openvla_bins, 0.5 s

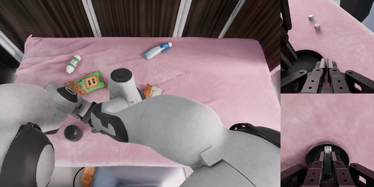R -93 111 831, -10 52 85, 80 54 -24, 9. L -132 163 827, 74 57 36, -46 82 -33, 4. Camera 851, -1 -38 -93

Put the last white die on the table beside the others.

212 165 111 129 156 197 0 128 128 128 128 128 128 0
